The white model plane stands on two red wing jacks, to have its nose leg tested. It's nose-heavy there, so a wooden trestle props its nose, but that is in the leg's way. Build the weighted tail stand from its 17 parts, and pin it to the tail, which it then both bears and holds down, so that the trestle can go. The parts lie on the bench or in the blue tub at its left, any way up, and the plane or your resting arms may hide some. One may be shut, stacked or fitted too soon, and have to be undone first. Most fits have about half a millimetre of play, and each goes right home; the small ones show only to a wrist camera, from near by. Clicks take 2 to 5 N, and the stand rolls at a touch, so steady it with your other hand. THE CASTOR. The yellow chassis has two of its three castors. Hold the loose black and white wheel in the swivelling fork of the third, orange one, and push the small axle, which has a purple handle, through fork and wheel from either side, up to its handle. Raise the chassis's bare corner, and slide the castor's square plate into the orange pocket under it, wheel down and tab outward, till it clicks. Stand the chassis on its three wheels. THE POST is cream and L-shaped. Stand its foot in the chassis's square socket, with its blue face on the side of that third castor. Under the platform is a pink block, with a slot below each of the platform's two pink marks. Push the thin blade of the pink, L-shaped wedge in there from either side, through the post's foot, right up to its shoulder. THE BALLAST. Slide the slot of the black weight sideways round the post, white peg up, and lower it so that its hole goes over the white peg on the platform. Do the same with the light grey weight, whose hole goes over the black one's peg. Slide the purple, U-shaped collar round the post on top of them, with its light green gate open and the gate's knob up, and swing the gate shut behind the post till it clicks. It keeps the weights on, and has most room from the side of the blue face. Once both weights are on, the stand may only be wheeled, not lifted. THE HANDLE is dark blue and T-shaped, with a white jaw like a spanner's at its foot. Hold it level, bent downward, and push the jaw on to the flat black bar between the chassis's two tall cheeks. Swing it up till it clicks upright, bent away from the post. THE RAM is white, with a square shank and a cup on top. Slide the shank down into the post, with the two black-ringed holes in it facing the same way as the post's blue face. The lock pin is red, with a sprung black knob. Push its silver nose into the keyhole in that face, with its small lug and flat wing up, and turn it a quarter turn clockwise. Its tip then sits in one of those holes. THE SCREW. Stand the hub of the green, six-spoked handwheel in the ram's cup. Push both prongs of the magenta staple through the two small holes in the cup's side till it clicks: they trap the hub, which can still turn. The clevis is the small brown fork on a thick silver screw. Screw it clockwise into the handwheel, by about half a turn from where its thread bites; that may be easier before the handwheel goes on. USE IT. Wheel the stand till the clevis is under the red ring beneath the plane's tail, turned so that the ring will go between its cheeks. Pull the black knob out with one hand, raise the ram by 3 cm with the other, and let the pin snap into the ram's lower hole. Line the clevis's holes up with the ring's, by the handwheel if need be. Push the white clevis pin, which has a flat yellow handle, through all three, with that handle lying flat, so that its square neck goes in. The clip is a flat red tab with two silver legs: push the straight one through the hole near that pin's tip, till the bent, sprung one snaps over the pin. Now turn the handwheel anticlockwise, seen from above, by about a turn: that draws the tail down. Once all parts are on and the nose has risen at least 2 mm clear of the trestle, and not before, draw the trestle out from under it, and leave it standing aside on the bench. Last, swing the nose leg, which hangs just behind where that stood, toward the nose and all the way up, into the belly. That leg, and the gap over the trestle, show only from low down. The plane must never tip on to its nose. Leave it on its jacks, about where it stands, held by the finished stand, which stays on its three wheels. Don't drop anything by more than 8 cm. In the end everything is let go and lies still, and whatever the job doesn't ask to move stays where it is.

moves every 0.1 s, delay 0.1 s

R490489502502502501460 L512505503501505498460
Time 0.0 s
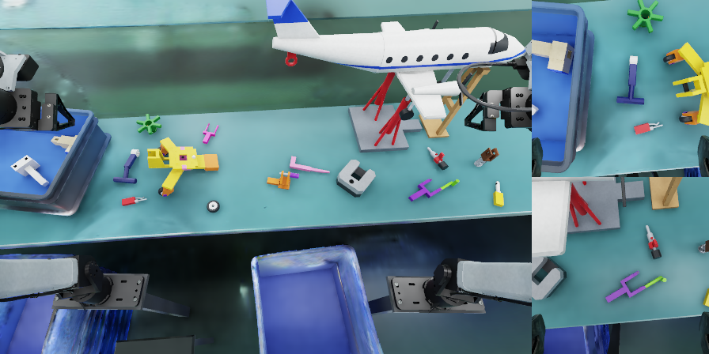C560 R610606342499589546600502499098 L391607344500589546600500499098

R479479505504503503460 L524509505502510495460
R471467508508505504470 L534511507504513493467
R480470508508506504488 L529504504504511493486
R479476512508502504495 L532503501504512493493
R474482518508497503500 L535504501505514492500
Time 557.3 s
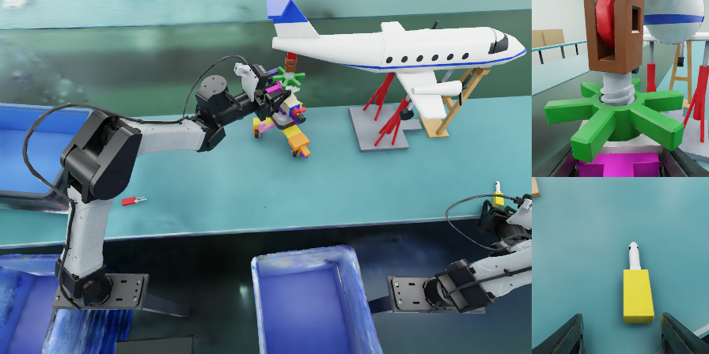C560 R657676329531538587594502466049 L513627391587494548548503413048

R516499507500503497500
R516499507500503497500
R515499508500503497500
R514500507500503497500
R514501505500503497500
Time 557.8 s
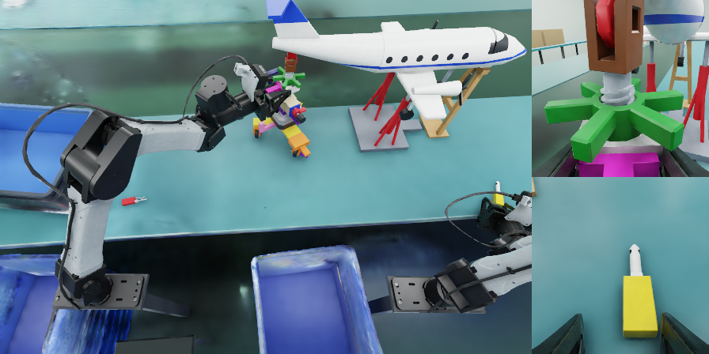C560 R658677331530538587594502467049 L513627391587494548548503413048

R513501503500503498500
R512501502500504498500
R511500501499504499500
R510501500499504499500
R510500500499503499500
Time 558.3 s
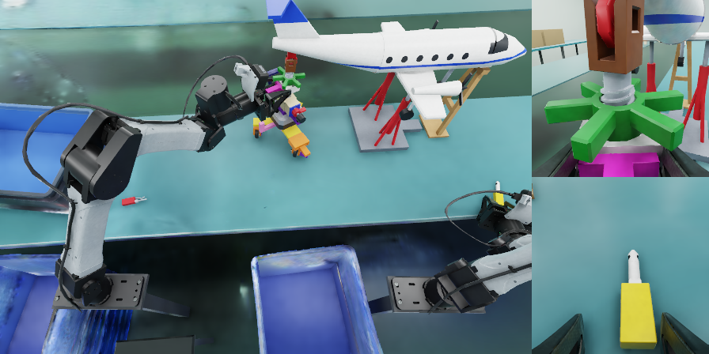C560 R659677333531537588594501467050 L513627391587494548548503413048

R510500500499503499478
R509500500499503499478
R505500500500502500490
R503500500
R503500500
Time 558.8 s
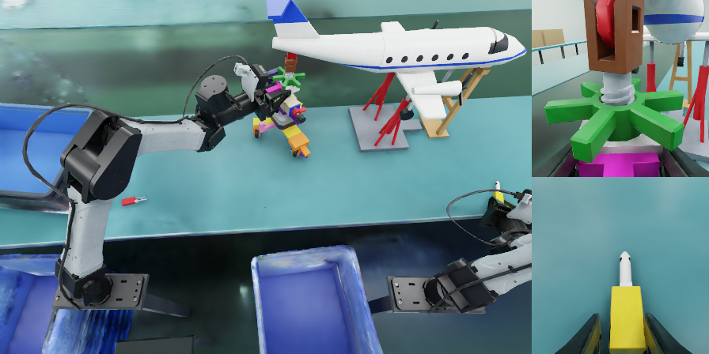C560 R661677333532537587594501465028 L513627391587494548548503413048

R502500500
R501500500500500499481
R501500500500500499481
R500500500500500500490
R499500500500500500490
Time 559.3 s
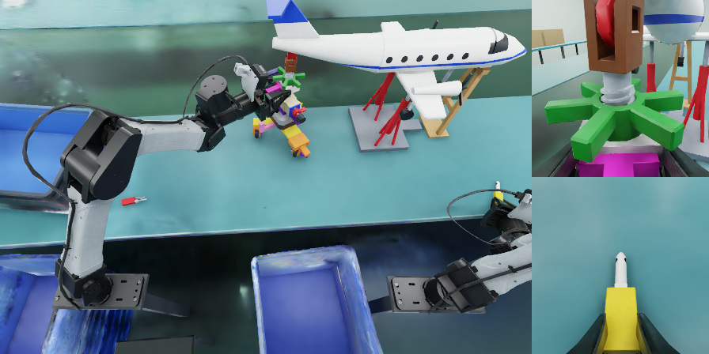C560 R662677333533537587593500464020 L513627391587494548548503413048

R499500500500500500490
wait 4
R497491500498499502490
R495481501497499505490
R499465513497498501490
R505453526499498494490
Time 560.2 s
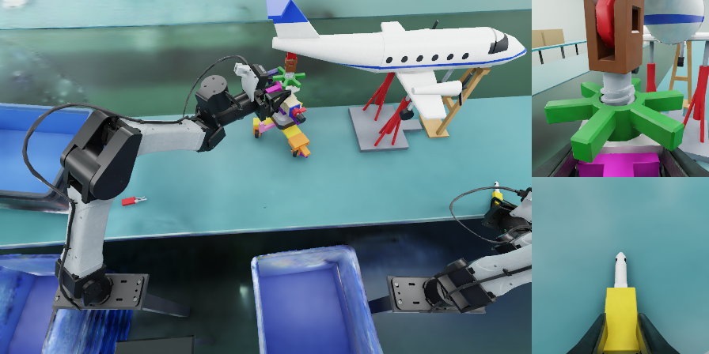C560 R660676332530543585593506464020 L513627391587494548548503413048

R510439540502497488490
R509432545503497487490
R500430544504497489490
R495428541505498490490
R488425535505499490490
